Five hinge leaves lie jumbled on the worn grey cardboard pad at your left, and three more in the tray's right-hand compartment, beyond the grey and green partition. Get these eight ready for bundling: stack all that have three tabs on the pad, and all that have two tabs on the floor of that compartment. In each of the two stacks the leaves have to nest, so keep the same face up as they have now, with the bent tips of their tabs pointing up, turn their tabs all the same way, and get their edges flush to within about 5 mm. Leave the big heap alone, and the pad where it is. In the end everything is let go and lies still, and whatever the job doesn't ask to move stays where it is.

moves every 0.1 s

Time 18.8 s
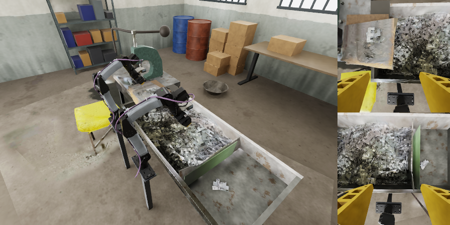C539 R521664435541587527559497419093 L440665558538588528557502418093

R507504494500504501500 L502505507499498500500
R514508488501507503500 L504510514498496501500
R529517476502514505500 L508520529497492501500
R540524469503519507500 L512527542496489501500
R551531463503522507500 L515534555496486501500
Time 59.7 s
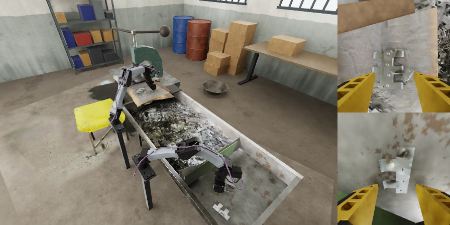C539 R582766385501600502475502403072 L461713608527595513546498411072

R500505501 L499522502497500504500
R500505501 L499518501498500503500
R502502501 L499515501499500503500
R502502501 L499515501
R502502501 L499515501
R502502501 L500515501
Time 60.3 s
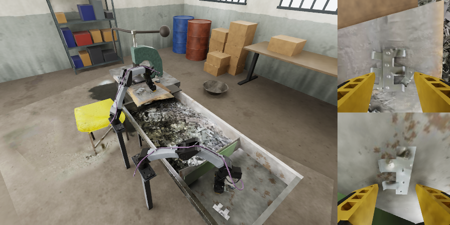C539 R582767385501600502475502403072 L461715608526596512546498411072

R502502501 L500513501
R502502501 L501510501
R502502501 L501505501
R502502501 L502500501
R502502501 L502499500
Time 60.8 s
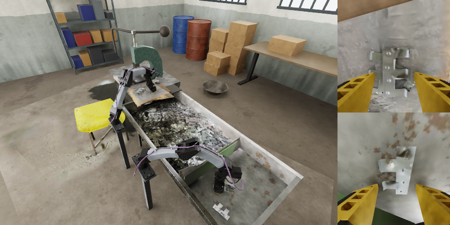C539 R582767385501600502475502403072 L461718608524596511547499412072

R502502501 L502499499
R501502501
R502502501
R502502501
R502502501
R502502501
R501502500501500500495 L500499500500500500495
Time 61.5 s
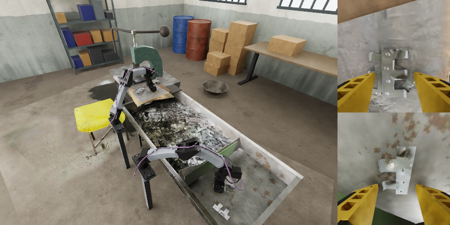C539 R582767385501600502475502403072 L461718608524596511546499411071

R501502501501500500495 L500499500500500500495
R502502501501500500490 L500499500500500500490
R502502502501500500490 L500499500500500500490
R502501501501500500490 L500499500500500500490
R501501501501500500490 L500499500500500500490
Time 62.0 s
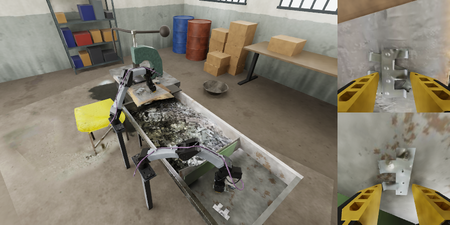C539 R582767385501600502475502403055 L461718608524596511546499411054

R500501501501500500490 L500499500499500500490
R499501501501500500490 L500499500500500500490
R499501501501500500490 L500499500500500500490
R499502502501500500495 L500499500500500500495
R499501502501500500495 L500499500500500500495
